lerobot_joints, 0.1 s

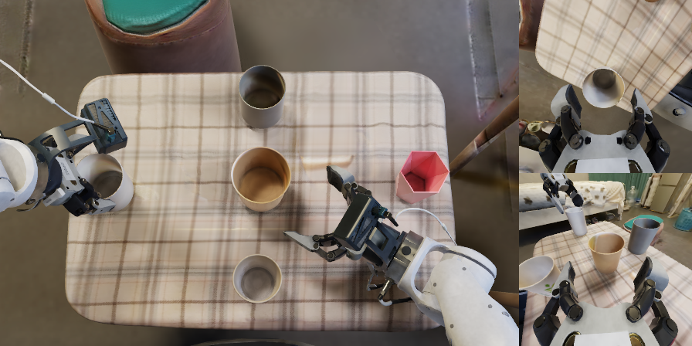R joints -95 -68 69 -70 -96 -37 -31, 387 -55 95, 54 84 -9, 84 -54 0, 107. L joints 37 -37 3 -84 34 -22 -27, 417 246 106, 21 -38 -90, -87 -50 0, 93. Camera 165 11 1042, 27 0 -96, 0 -100 0
{"right_j1.pos": -94.9, "right_j2.pos": -68.0, "right_j3.pos": 69.0, "right_j4.pos": -69.9, "right_j5.pos": -95.7, "right_j6.pos": -36.9, "right_j7.pos": -30.6, "right_grip.pos": 85, "left_j1.pos": 36.5, "left_j2.pos": -36.6, "left_j3.pos": 3.1, "left_j4.pos": -84.2, "left_j5.pos": 33.6, "left_j6.pos": -21.6, "left_j7.pos": -26.5, "left_grip.pos": 74}

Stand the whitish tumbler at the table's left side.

{"right_j1.pos": -94.9, "right_j2.pos": -68.0, "right_j3.pos": 69.0, "right_j4.pos": -69.9, "right_j5.pos": -95.7, "right_j6.pos": -36.8, "right_j7.pos": -30.6, "right_grip.pos": 85, "left_j1.pos": 34.2, "left_j2.pos": -31.0, "left_j3.pos": 2.0, "left_j4.pos": -90.5, "left_j5.pos": 31.8, "left_j6.pos": -22.4, "left_j7.pos": -29.2, "left_grip.pos": 74}
